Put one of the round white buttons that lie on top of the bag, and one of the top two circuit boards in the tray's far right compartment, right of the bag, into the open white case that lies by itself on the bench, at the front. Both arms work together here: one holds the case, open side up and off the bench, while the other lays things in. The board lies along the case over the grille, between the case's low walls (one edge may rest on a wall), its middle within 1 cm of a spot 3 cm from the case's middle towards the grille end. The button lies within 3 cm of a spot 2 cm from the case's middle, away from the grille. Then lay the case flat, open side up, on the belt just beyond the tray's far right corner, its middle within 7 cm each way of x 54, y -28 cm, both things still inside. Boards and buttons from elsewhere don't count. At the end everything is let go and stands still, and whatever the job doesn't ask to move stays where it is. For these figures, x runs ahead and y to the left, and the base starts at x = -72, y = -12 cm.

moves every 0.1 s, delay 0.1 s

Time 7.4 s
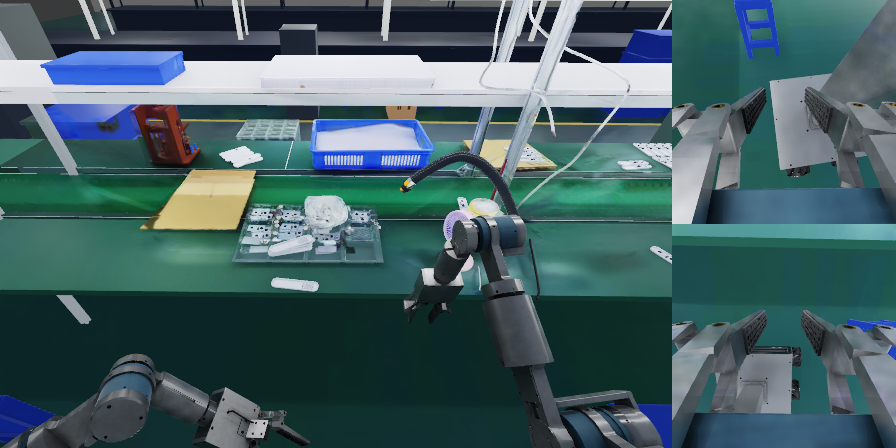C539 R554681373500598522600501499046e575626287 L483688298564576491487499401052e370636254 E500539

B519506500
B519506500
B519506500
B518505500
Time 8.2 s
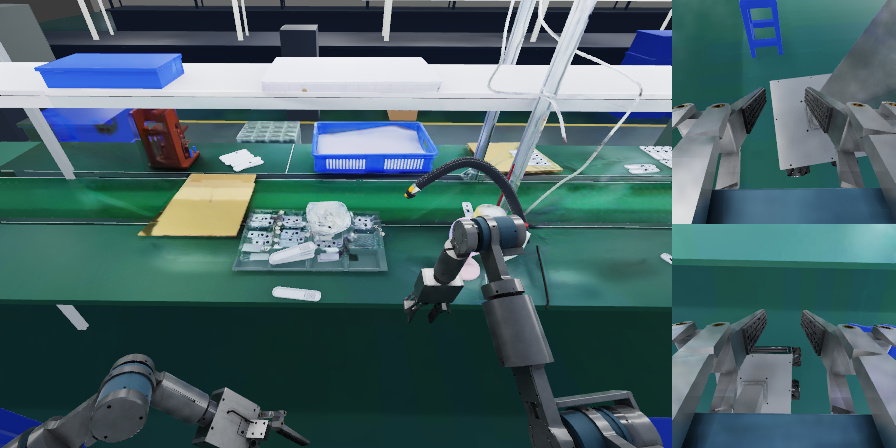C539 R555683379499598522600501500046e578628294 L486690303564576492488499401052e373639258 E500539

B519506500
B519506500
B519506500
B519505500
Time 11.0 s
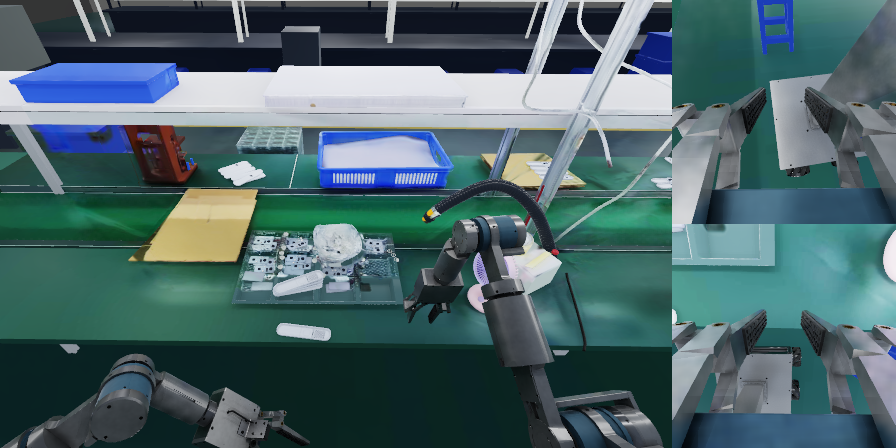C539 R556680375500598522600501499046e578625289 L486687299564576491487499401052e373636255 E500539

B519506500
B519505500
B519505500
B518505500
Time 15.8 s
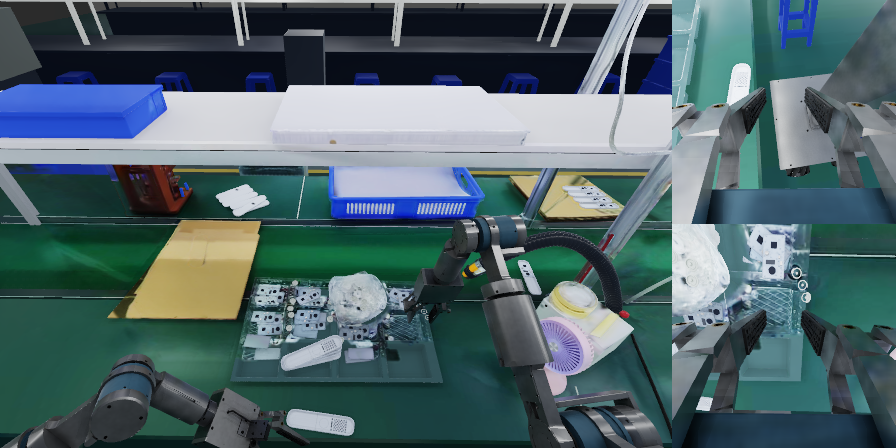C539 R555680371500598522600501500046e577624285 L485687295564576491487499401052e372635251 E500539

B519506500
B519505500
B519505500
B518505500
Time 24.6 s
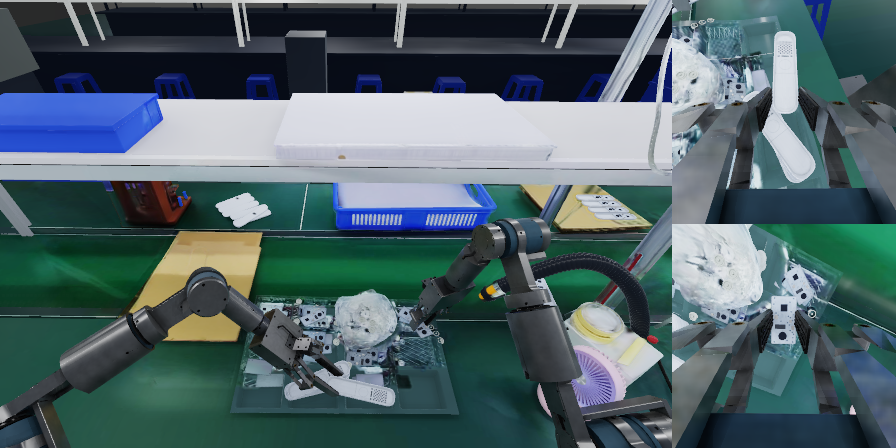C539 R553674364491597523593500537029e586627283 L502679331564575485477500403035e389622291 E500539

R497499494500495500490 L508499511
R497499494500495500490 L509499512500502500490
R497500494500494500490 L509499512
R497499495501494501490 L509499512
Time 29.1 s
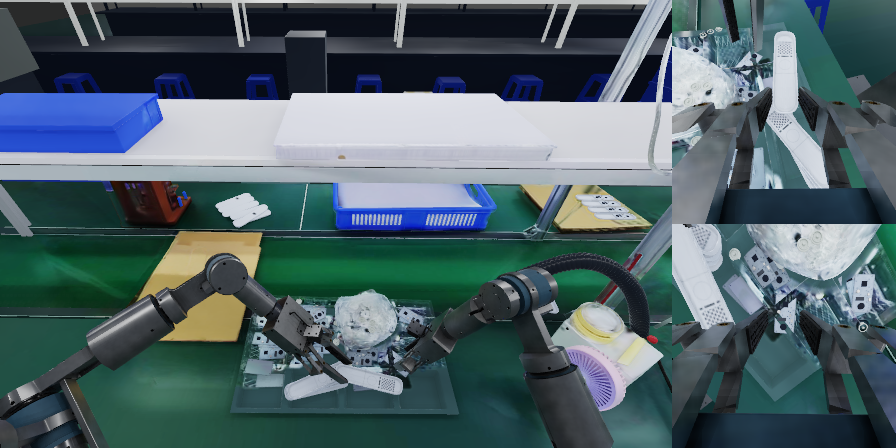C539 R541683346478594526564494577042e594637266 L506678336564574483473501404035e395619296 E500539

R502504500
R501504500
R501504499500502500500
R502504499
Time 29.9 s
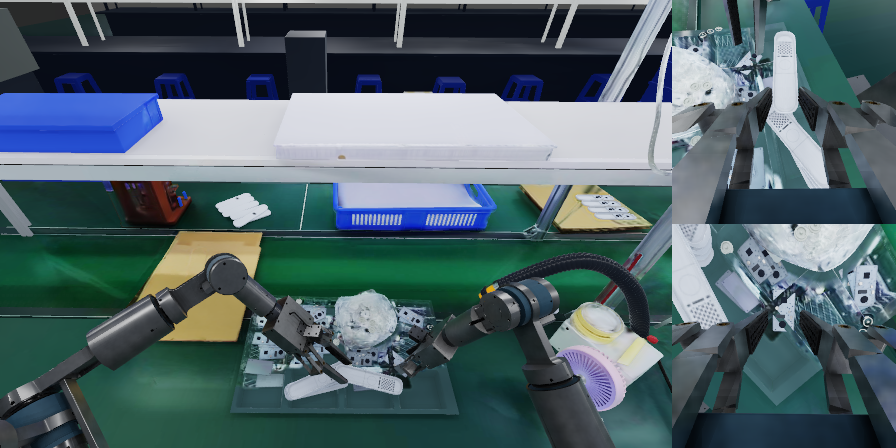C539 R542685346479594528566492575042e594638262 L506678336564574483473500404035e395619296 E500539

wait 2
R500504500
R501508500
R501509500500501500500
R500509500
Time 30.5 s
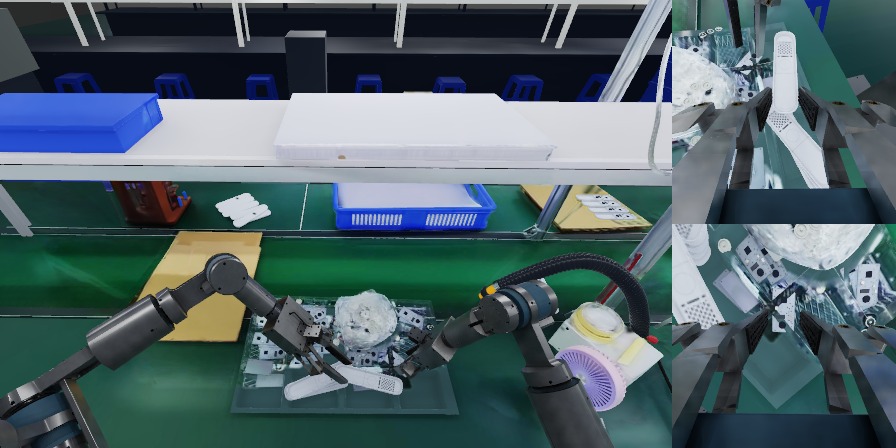C539 R542687346479594528567492574042e595639262 L506678336564574483473500404035e395619296 E500539

R500509500
R501509500499500499500
R501505500499500499478
R500502500500500500478
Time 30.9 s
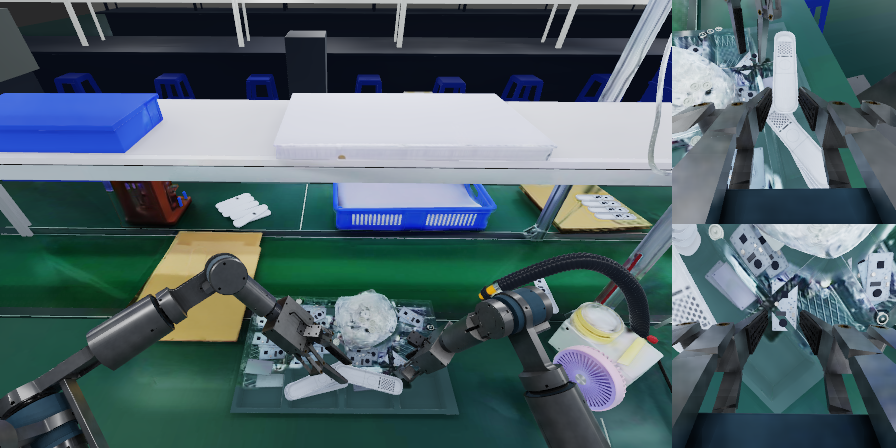C539 R542691346480594528567493574039e595639260 L506678336564574483473500404035e395619296 E500539

R500500500500500500486
R500500500500500500492
R500500500500500500492
R500500500500500500492
R500494500
R500488500
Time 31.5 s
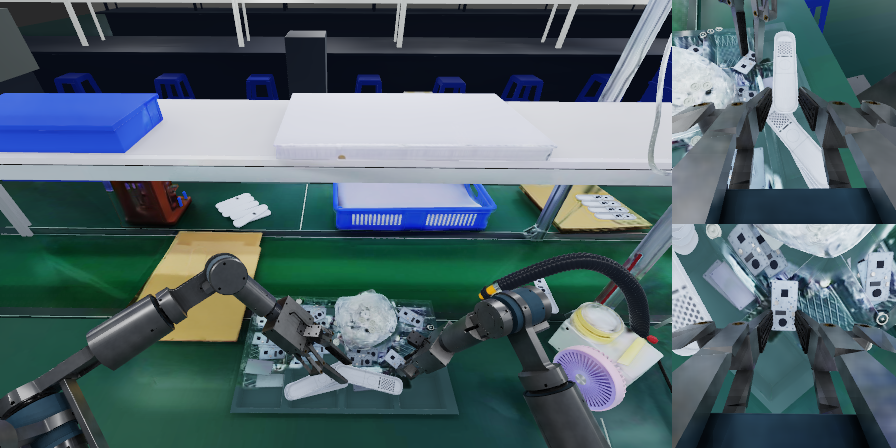C539 R542691346480594528567492574029e595639261 L506678336564574483473500404035e395619296 E500539

R500487500
R500487500
R500486500
R500486501
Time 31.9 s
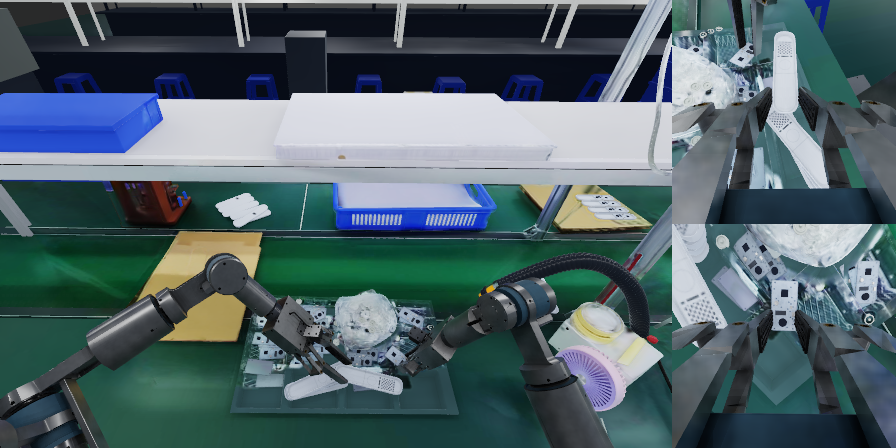C539 R542686346481594528567492574029e594638263 L506678336564574483473500404035e395619296 E500539

R500486501
R500486500
R499487500
R499487500
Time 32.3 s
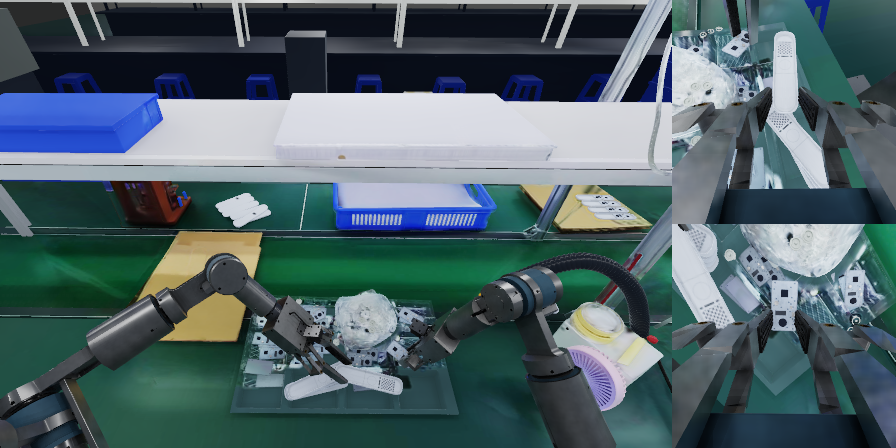C539 R542680346481594528567492574029e593637266 L506678336564574483473500404035e395619296 E500539

R500486500
R500487500
R500493500
hold
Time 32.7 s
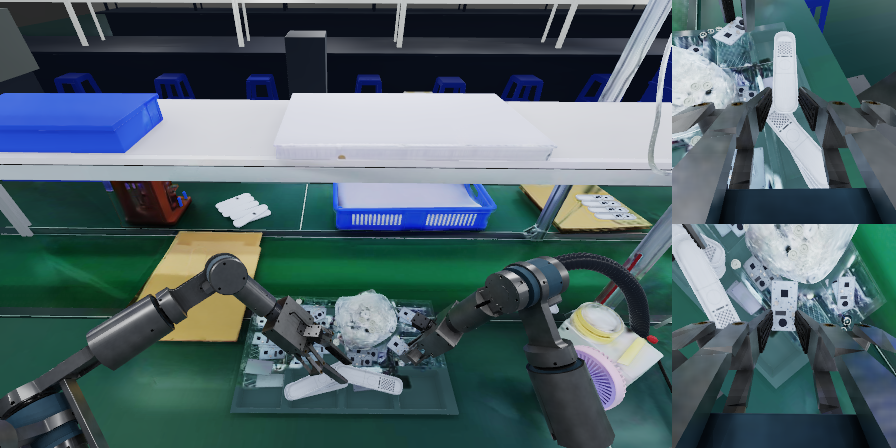C539 R542675346481594528567492574029e592636269 L506678336564574483473500404035e395619296 E500539

hold
hold
R489501490498492499490e497499504
R467501468494473498490e492494512
R456500451492460496490e489491518
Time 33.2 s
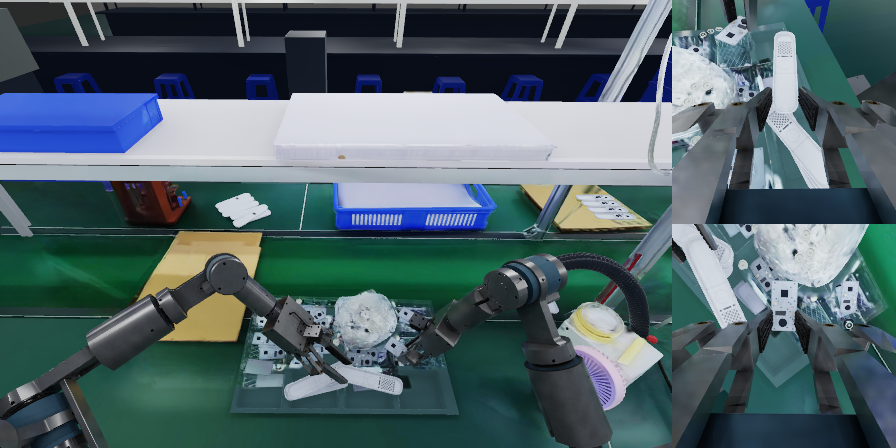C539 R538674343479595523558493581029e592635270 L506678336564574483473500404035e395619296 E500539

R468498458494467497490e491492516
R487499481497486499490e496496507
R498500497
hold
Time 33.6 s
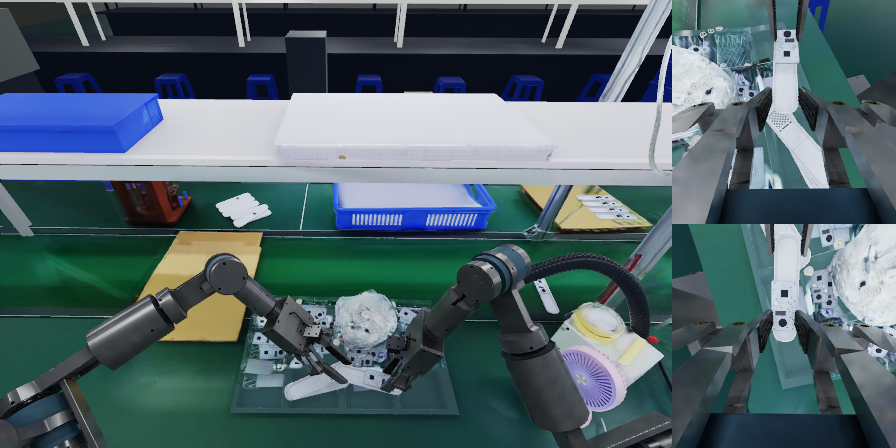C539 R528674330476597508526498597028e589633275 L506678336564574483473500404035e395619296 E500539

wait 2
R501502500
R502503500
R502503500
R502504500
R502504500
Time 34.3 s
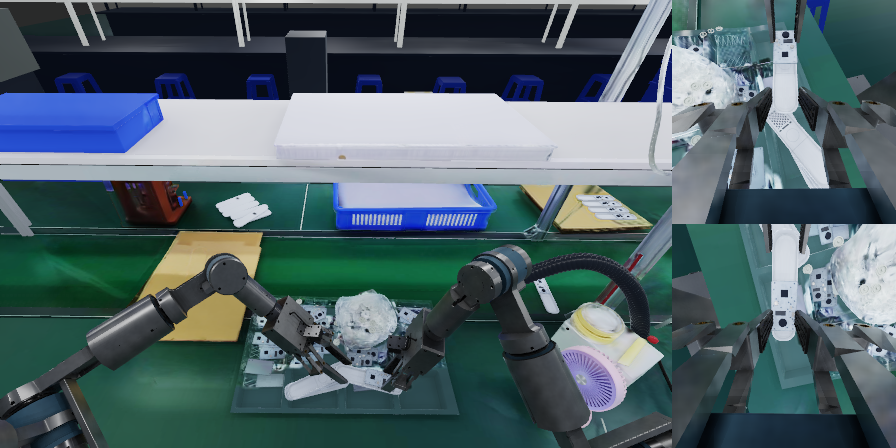C539 R528675330476597508526498597028e589633275 L506678336564574483473500404035e395619296 E500539

R503504500
R502502500
hold
hold
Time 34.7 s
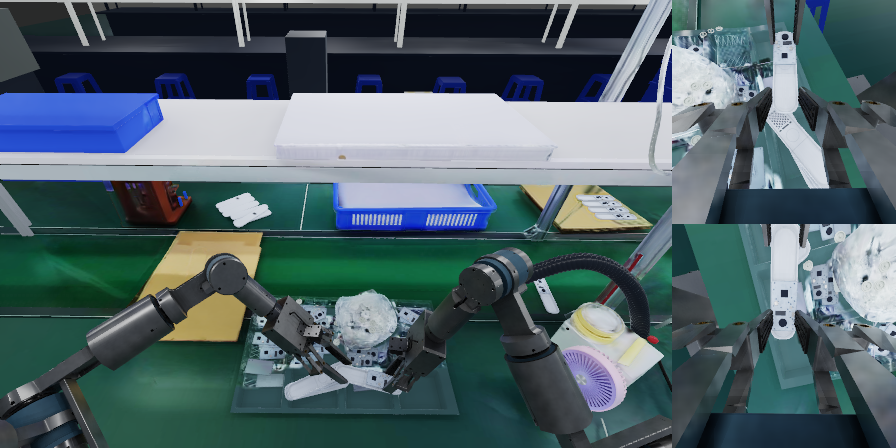C539 R529676330476597508526498597028e590633274 L506678336564574483473500404035e395619296 E500539

hold
R500500500500500500514
R500500500500500500511
R500500500500500500508
hold
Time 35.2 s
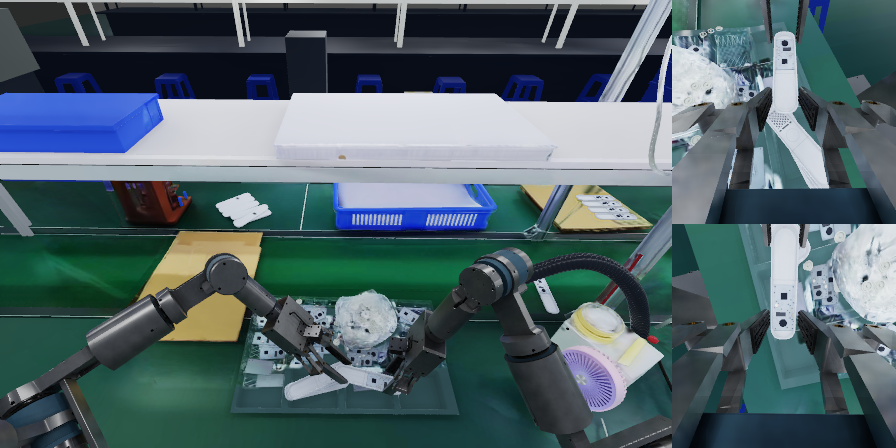C539 R529676330476597508526498597038e590633274 L506678336564575483473500404035e395619296 E500539

hold
hold
R500494500
R500488500
R500492501
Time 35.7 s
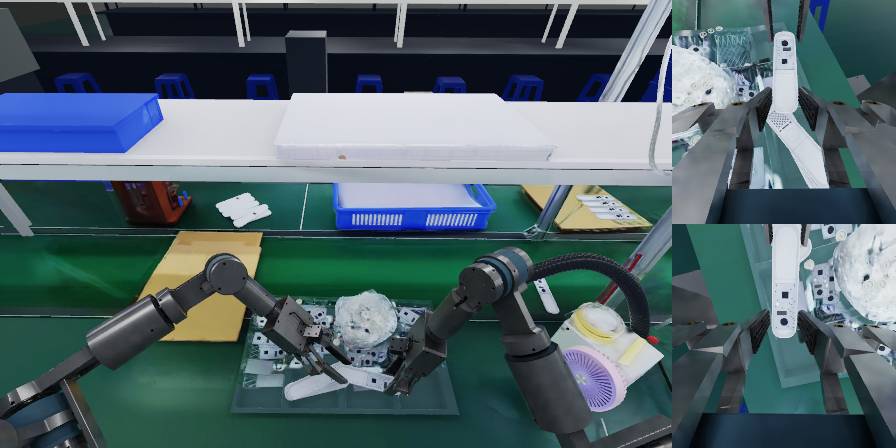C539 R529675330476597508526499597038e590633275 L506678336564575483473500404035e395619296 E500539

R500492500
R500488500
R499492501
R499498500
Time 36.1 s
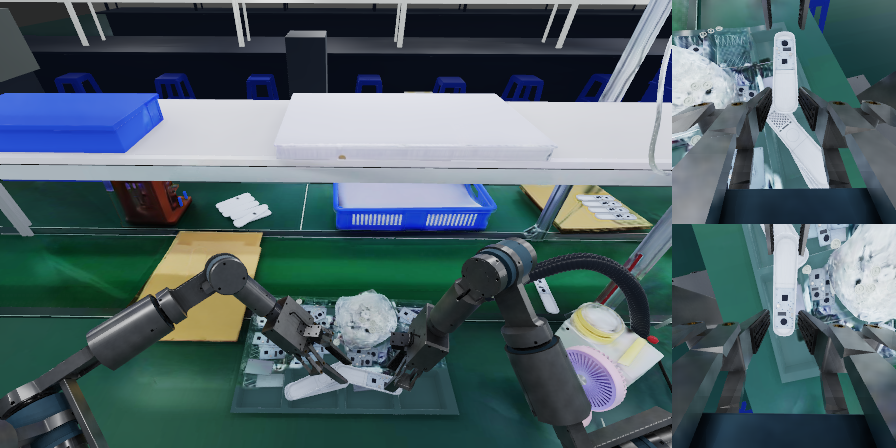C539 R529671330476597508525498597038e589632277 L506678336564575483473500404035e395619296 E500539

hold
hold
R500500502500502500500e499500501
R498501509499507500500e497499502
R496503517499513500500e493497505
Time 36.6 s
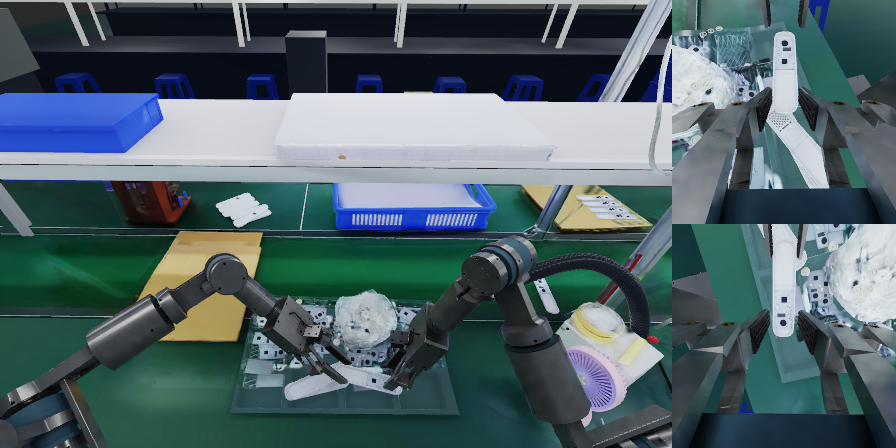C539 R529671330476597508528499596038e588631278 L506678336564575483473500404035e395619296 E500539

R495503524499518500500e489495506
R494504530498523500500e486494508
R494506534498526500500e484492509
R494506535498528500500e482491509
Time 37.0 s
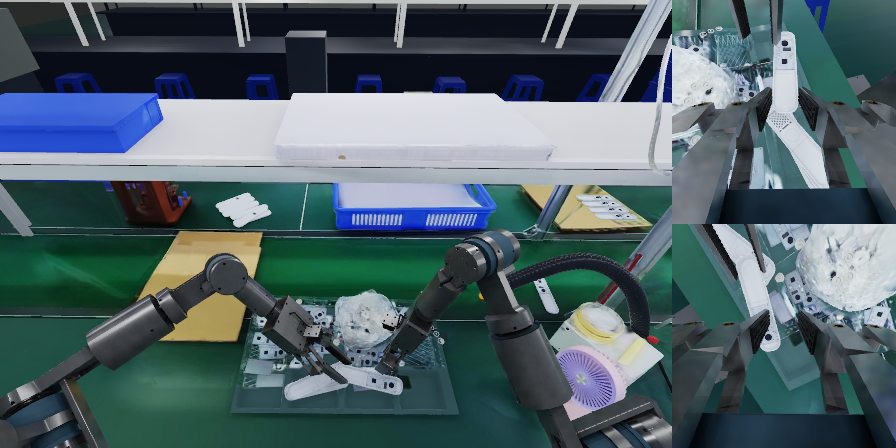C539 R527672341480597512556501583038e583629280 L506678336564575483473500404035e395619296 E500539

R495507535499530500500e481490509
R496507535500530499500e481490508
R497507532500528499500e481489508
R497506529500526499500e482489508
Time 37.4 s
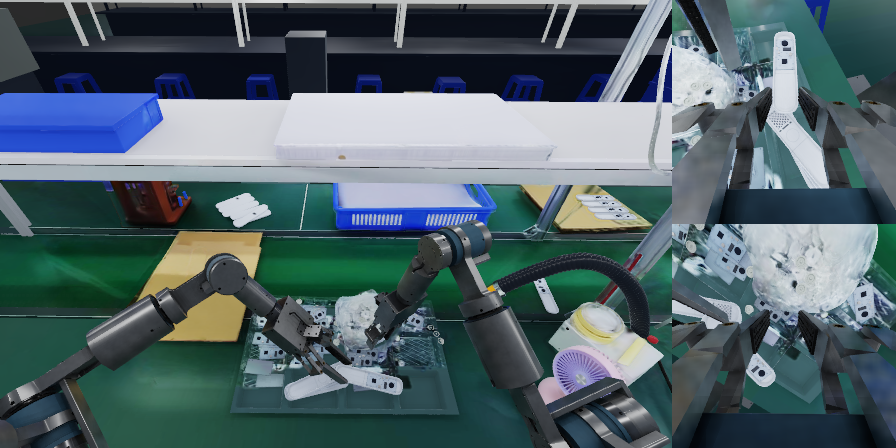C539 R526676356487597518586502550038e576625284 L506678336564575483473500404035e395619296 E500539

R498506526501524499500e483490507
R499505522502521499500e485491505
R499504517502517499500e488493503
R500503512502512499500e491494503
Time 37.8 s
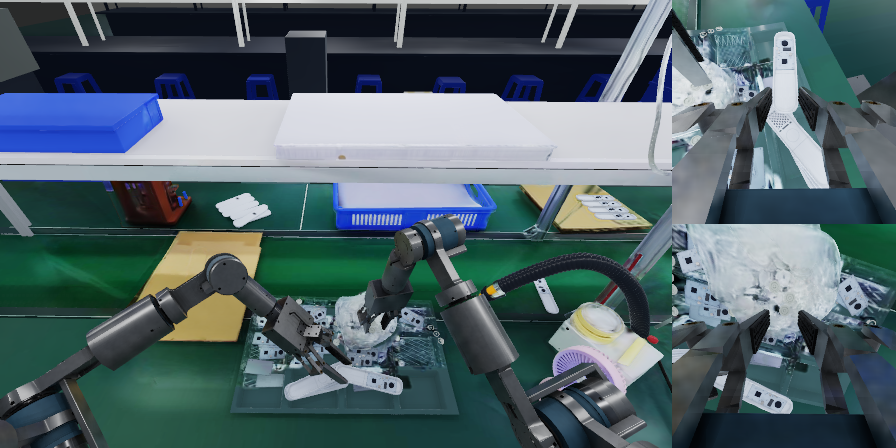C539 R525678366496597523598500518038e569621287 L506678336564575483473500404035e395619296 E500539

R500501507501506499500e495497502
R500501503e498498501
hold
hold
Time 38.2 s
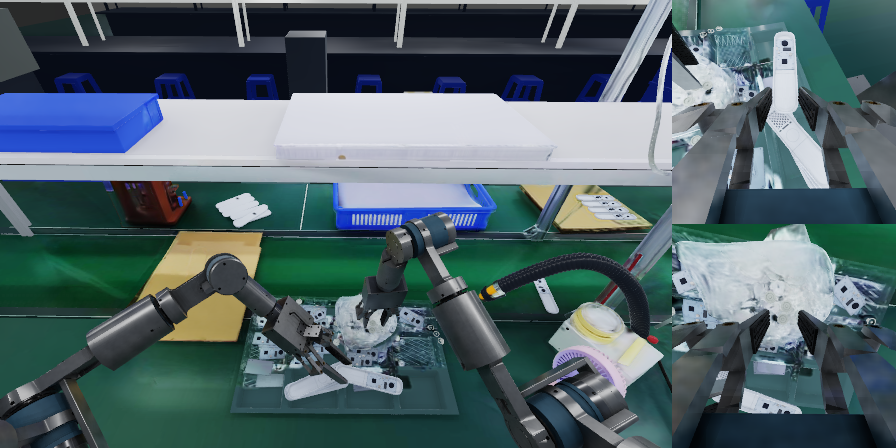C539 R525679369498597524600499510038e567619287 L506678336564575483473500404035e395619296 E500539

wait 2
R500504500500500501495
R499509501500500500495
R499511501500500500491
R500511501500500500494
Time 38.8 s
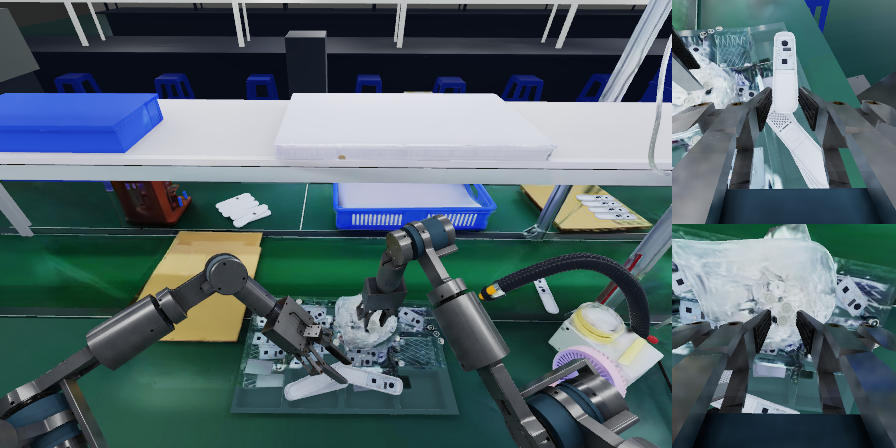C539 R525680369498597525600500510032e568620287 L506678336564575483473500404035e395619296 E500539

R500509500e508501503
R500506500e509501504
R501505501
R500506500
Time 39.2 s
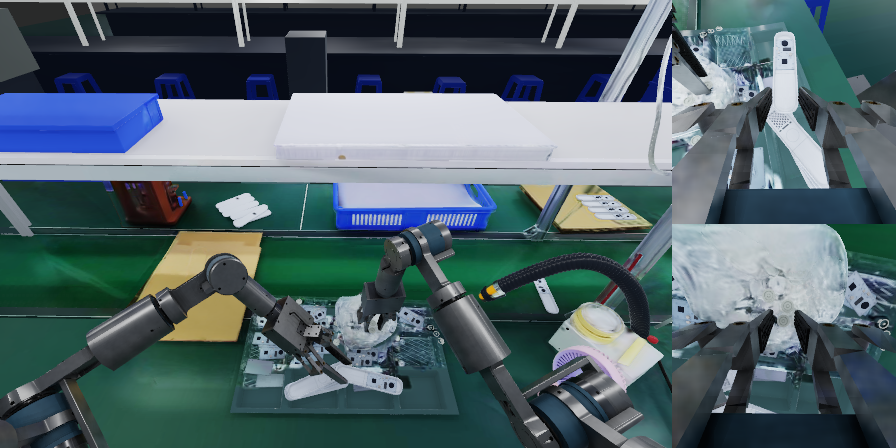C539 R525684369498597525600499509028e570620287 L506678336564575483473500404035e395619296 E500539

R500504500500500500481
R500501500500500500481
R500500499500500500489
R500500500500500500493
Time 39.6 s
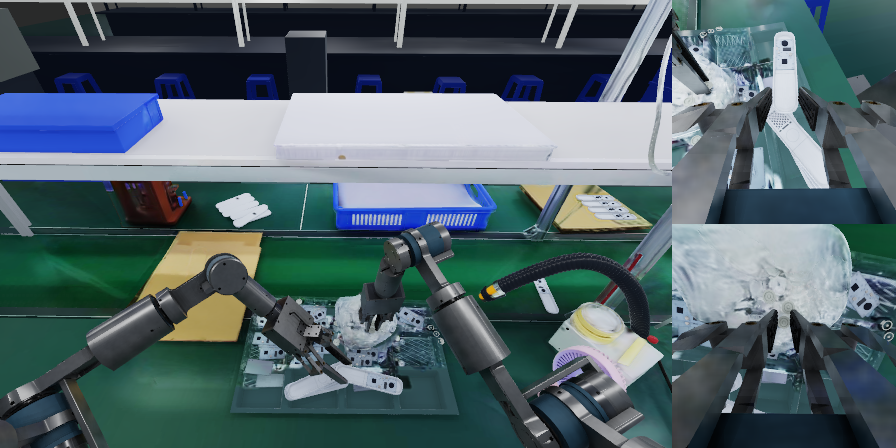C539 R525685370498597525600500510016e570620287 L506678336564575483473500404035e395619296 E500539

R500501500500500500493
R500500500500500500493
R501494500
R500488500
R500492500
R500492500e506497507
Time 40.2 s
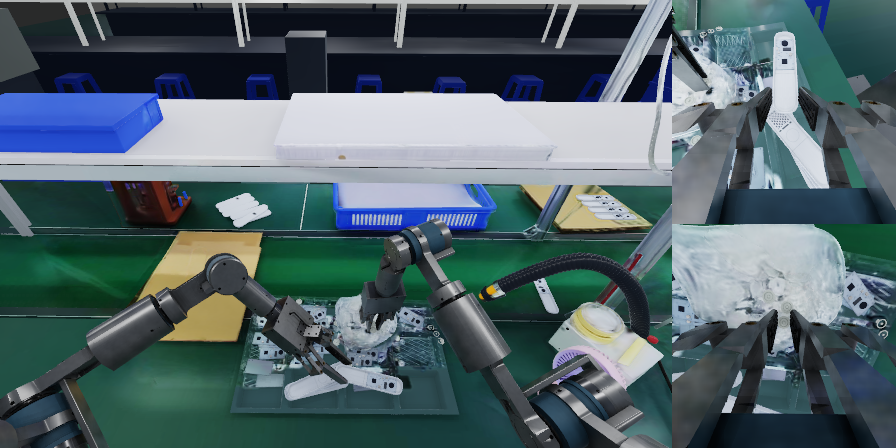C539 R525683369499597524600499510016e570620288 L506678336564575483473500404035e395619296 E500539

R500488500e506495508
R501485501
R500486501
R500487500
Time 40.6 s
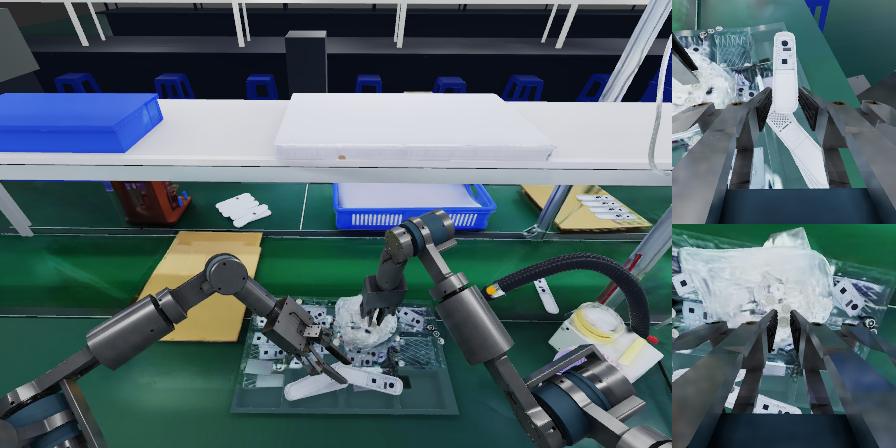C539 R525678369499597524600499509016e571618290 L506678336564575483473500404035e395619296 E500539

R500486500
R500491500
R499497500
hold
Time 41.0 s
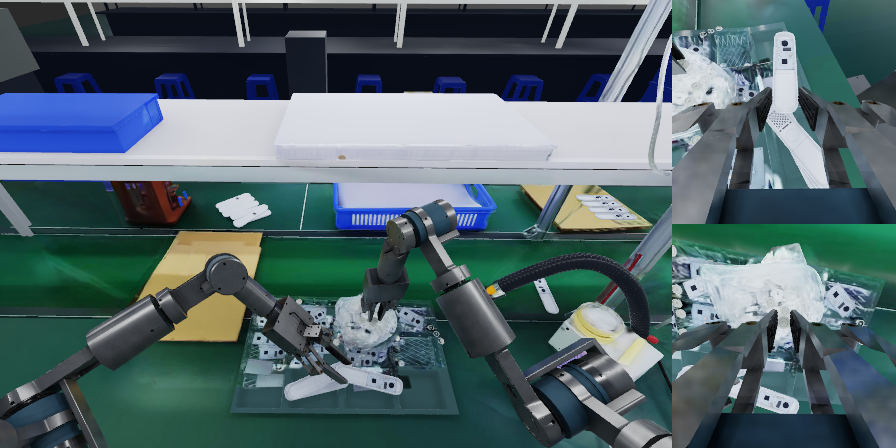C539 R525673369499597525600499509016e571617292 L506678336564575483473500404035e395619296 E500539

hold
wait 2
R499500499500498500490e501500500
R497500494499492500490e504502499
R493499487499484500490e508504499
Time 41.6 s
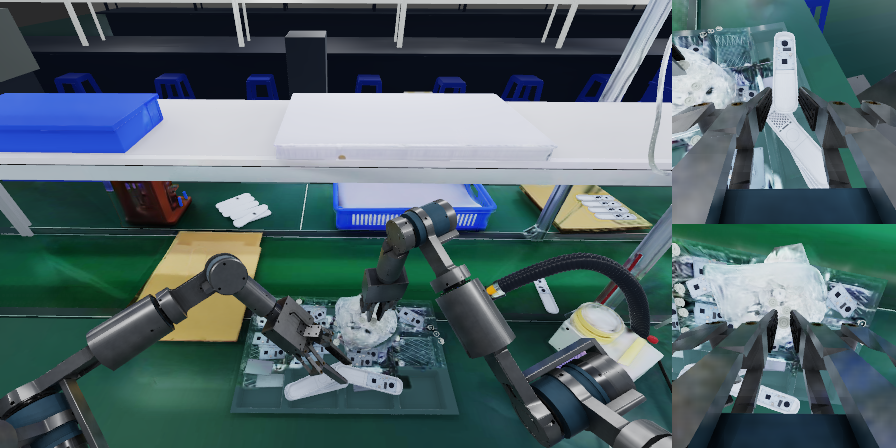C539 R524673369498597524599499512016e571617292 L506678336564575483473500404035e395619296 E500539

R490499481499477500490e512507497
R488499474499471500490e514508496
R487498469499467501490e516509496
R488499464499465501490e517509495
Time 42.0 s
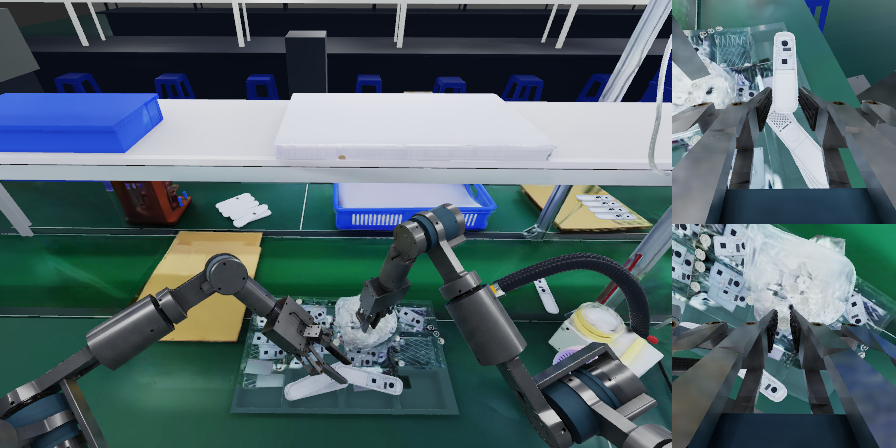C539 R520672360489597521588500548016e576619291 L506678336564575483473500404035e395619296 E500539

R490499461500464500490e517509495
R492500459501465500490e517509494
R494501461501467500490e516508494
R496501465500472500490e513506495
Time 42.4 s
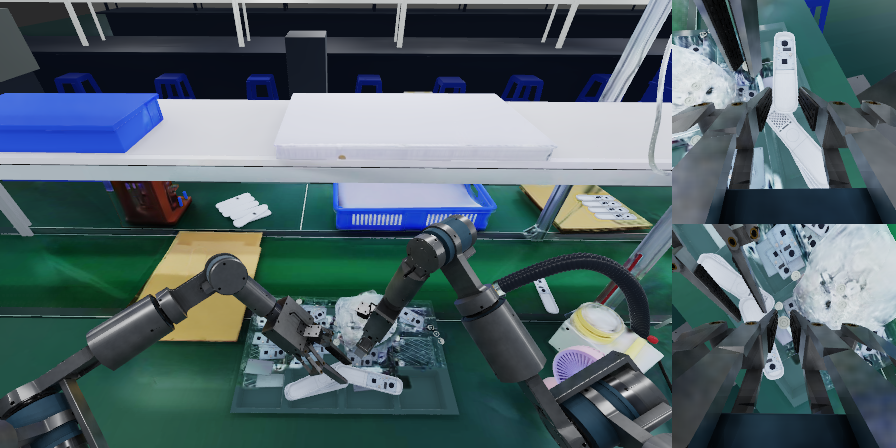C539 R515671344480597513551500586016e582623289 L506678336564575483473500404035e395619296 E500539

R498501472500479501490e510505496
R500501483500487501490e507503497
R501501493500495500490e503501499
hold
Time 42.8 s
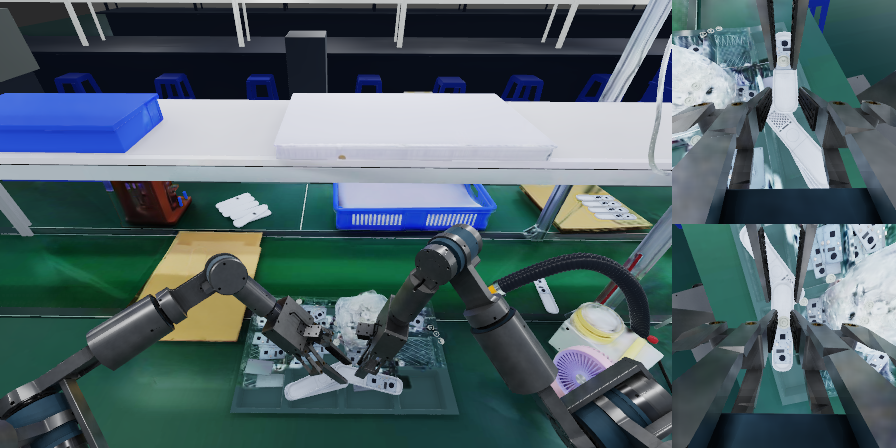C539 R514672334476597507527500596016e586625287 L506678336564575483473500404035e395619296 E500539

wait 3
R499502500
R498505500
R498506500
R498506500
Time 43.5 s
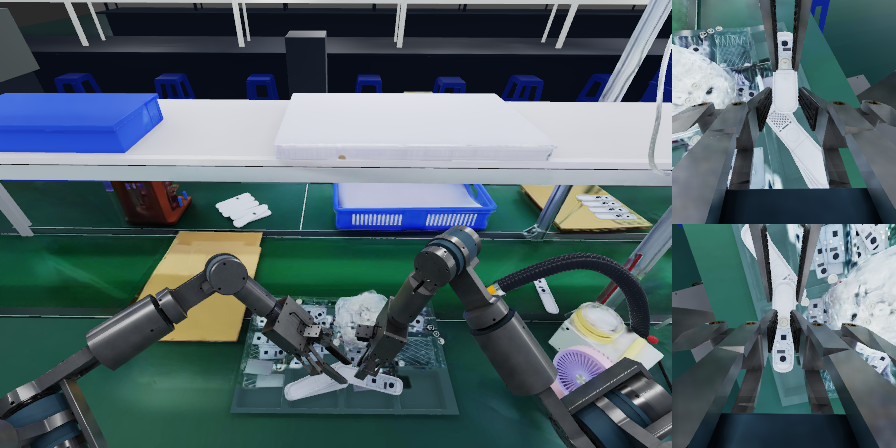C539 R514673334476597507527500596016e586625287 L506678336564575483473500404035e395619296 E500539

R498505500
R498505500
R498506500
R498506501
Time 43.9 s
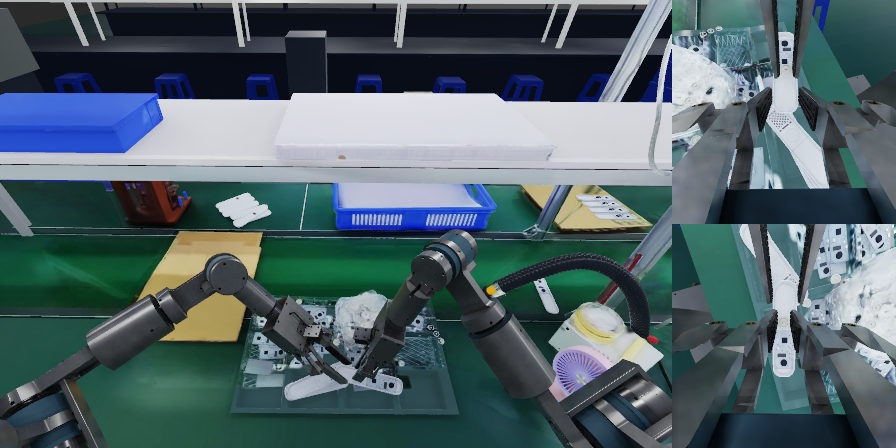C539 R513675334476597507527500596016e586626286 L506678336564575483473500404035e395619296 E500539

R499503501500500500514
R500501500500500500509
R500501500500500500507
hold
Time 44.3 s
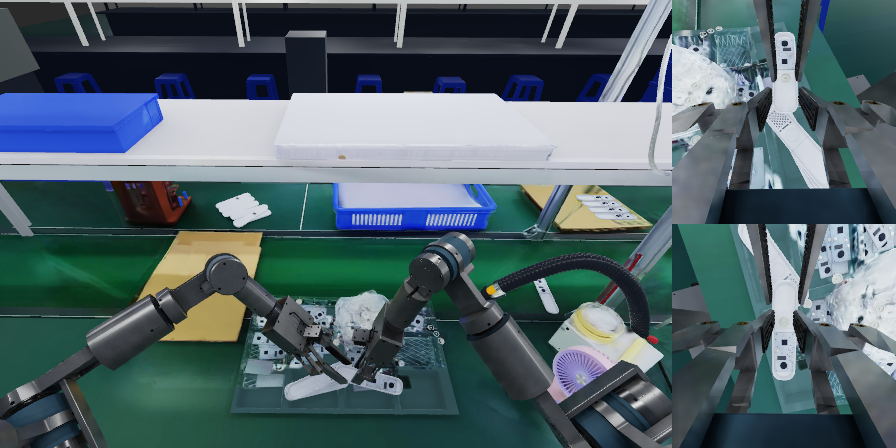C539 R512676334476597507527500596024e586626286 L506678336564575483473500404035e395619296 E500539

hold
hold
R501494500
R502488499
R503486499
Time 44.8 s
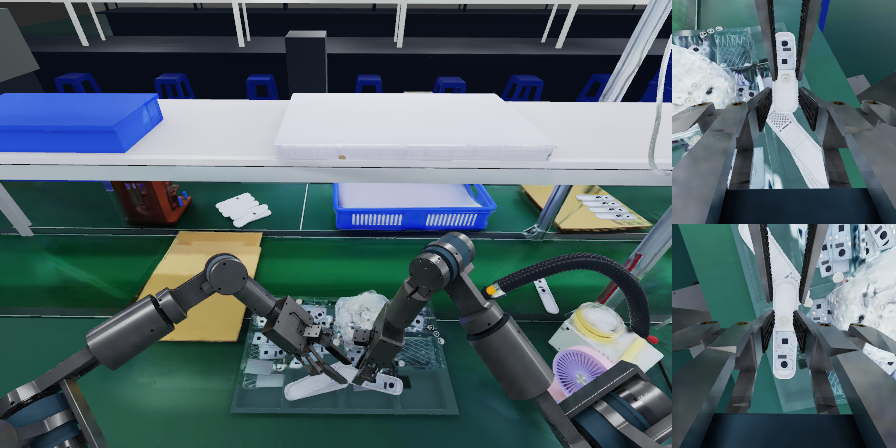C539 R513675334477597506526500596024e586626286 L506678336564575483473500404035e395619296 E500539

R502486500
R502486500
R502487499
R502487499
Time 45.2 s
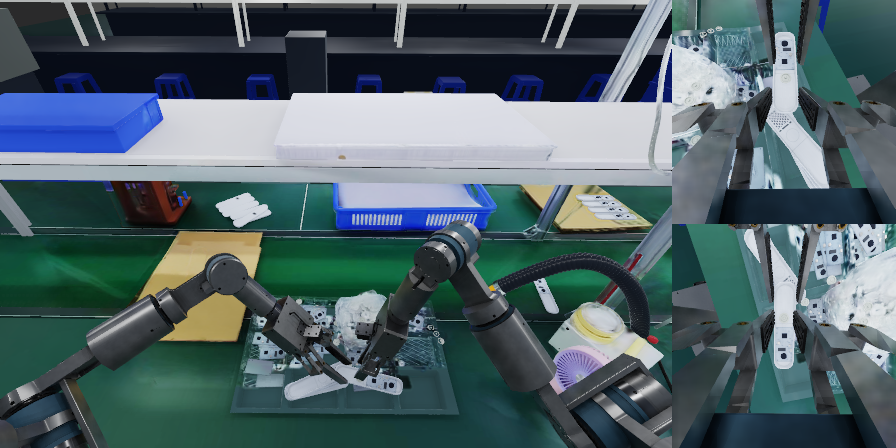C539 R514669334477597507526500596024e585624288 L506678336564575483473500404035e395619296 E500539

R502487499
R501492500
R500498500
hold
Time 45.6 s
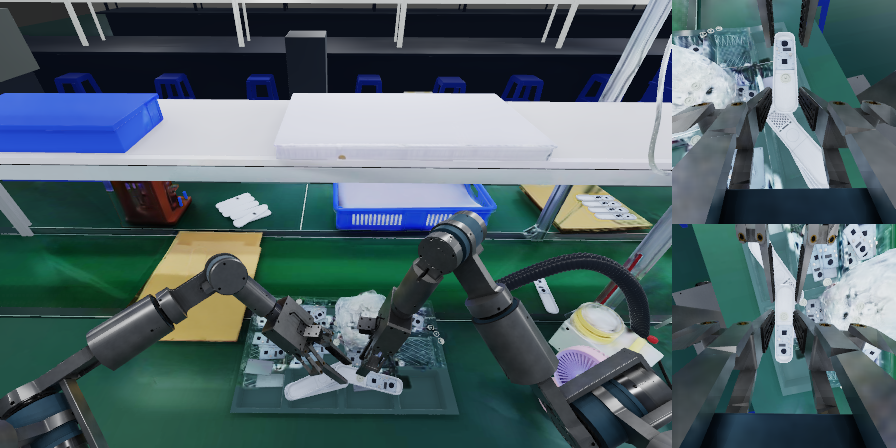C539 R515665333477597507526500596024e585622290 L506678336564575483473500404036e395619296 E500539

hold
B504498494
B507495489
B510492483
B512490481
B512488479
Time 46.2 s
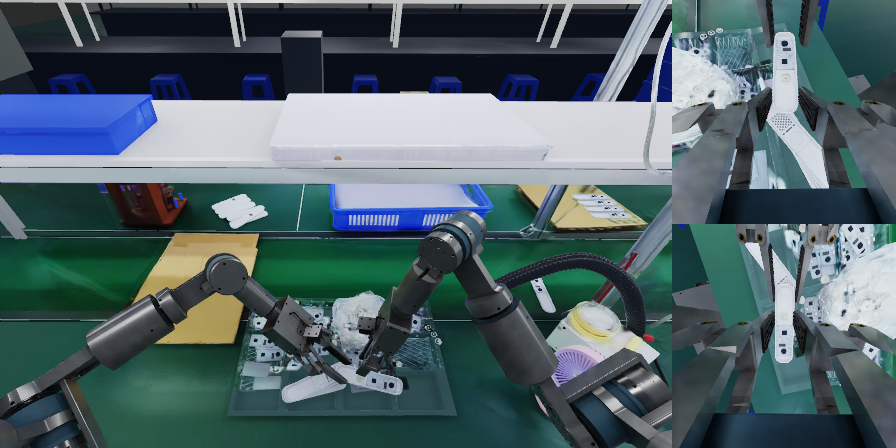C539 R516666339477597507526500597024e586623295 L508679341564575483474500404036e397619301 E500539

B512488479
B512487479
B512487479
B512487478
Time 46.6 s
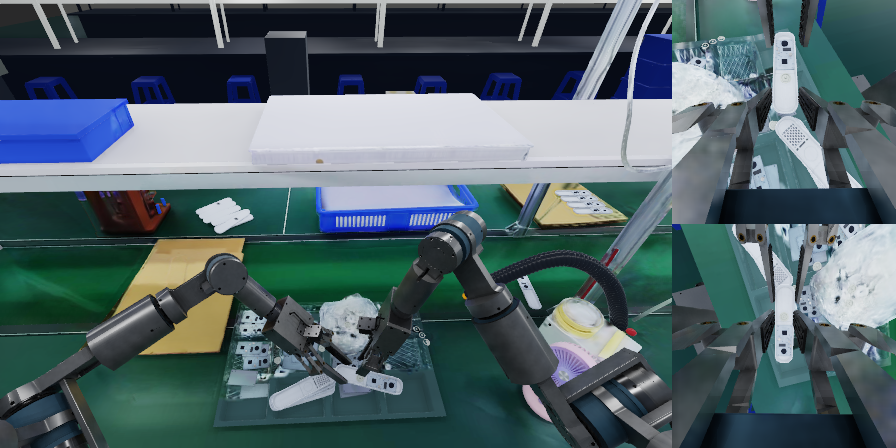C539 R516668334477597506525500597024e586625291 L507681337565575483474500403036e397621296 E500539

B512487478
B512487478
B513487478
B513487478
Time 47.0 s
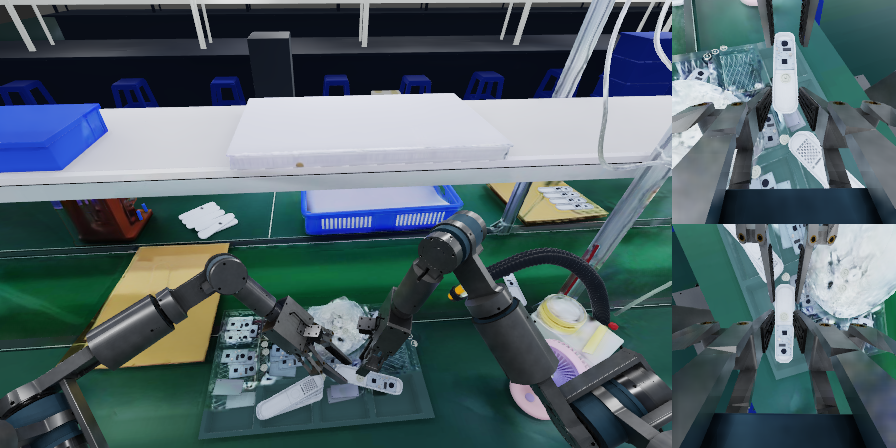C538 R518665334477597506525500597024e589623291 L510678337565575483474500403036e399619295 E500539

B513487478
B512487479
B512488479
B512488479
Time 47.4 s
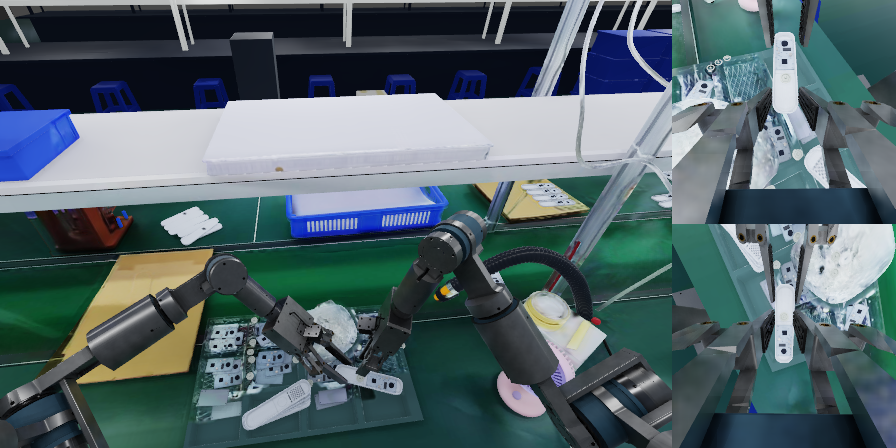C539 R517667336477597506525500597024e588624293 L509679338565575484475500403036e398620297 E500539

B512488478
B512487478
B512487478
B513487478
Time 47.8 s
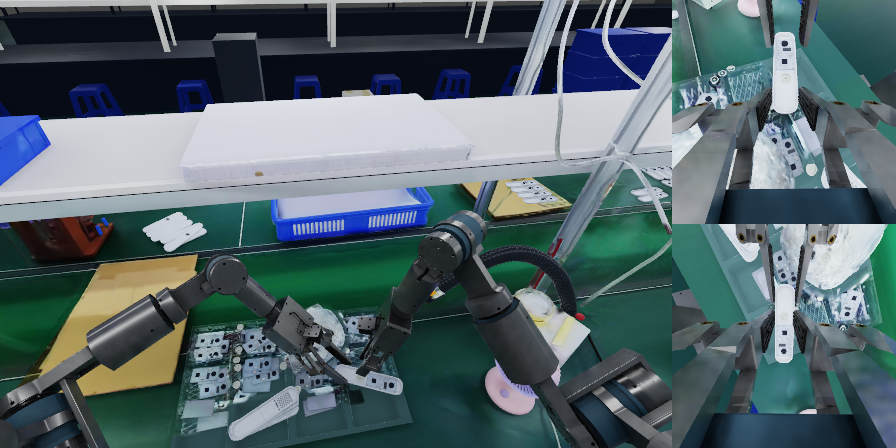C539 R515666335477597506526500597024e586624292 L507679338564575483474500403036e396620297 E500539

B513487478
B513487479
B512487479
B512487479
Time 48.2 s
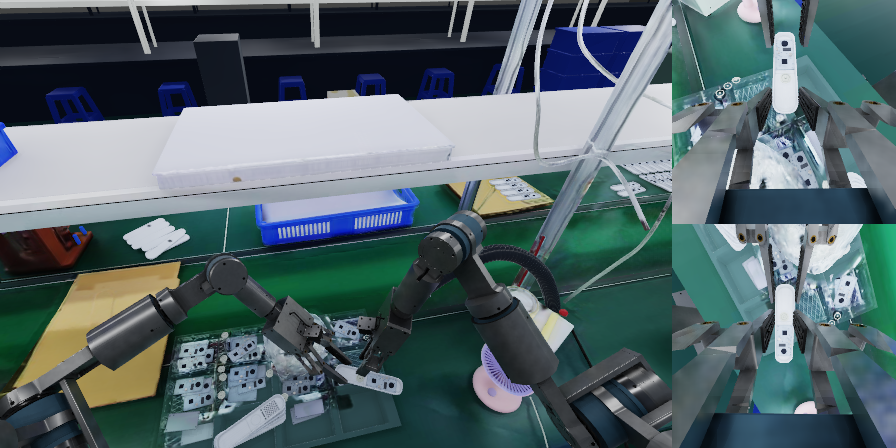C539 R517666340477597506525500597024e587623297 L508678343565575483474500403036e397619301 E500539

B512488478
B513488478
B513488478
B513488478
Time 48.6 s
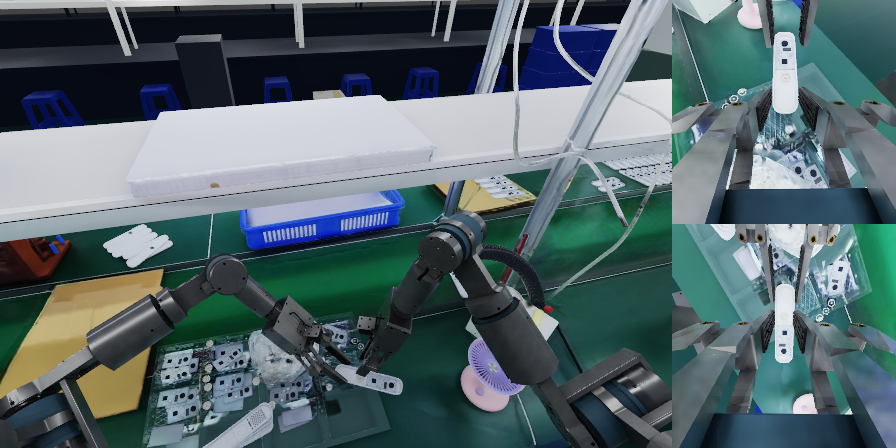C539 R516667335477597506526500597024e586624291 L507679337564575483474500403036e396620297 E500539

B512487479
B512487478
B512487478
B513487478
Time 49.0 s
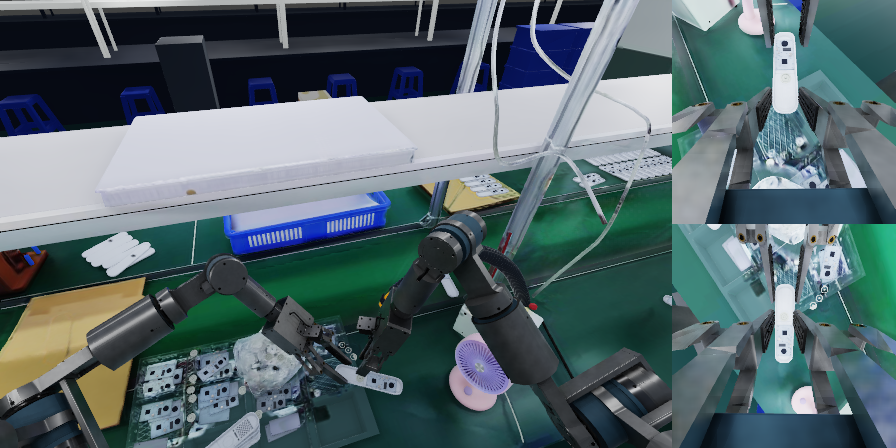C539 R512667336477597506525500597024e583624294 L504679339565575484475500403036e393620297 E500539

B513488478
B513488479
B510491484
B506494490
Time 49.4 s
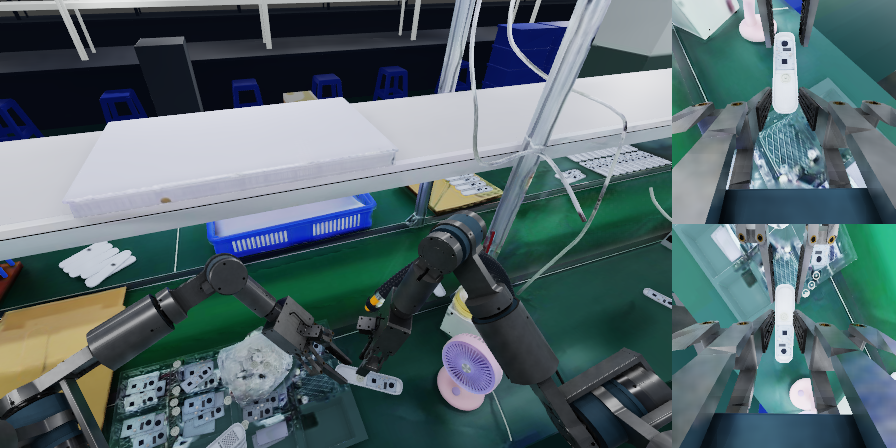C539 R511664334477597506525500597024e581622291 L503677337565575483474500403036e392618295 E500539

B504496495
hold
hold
hold
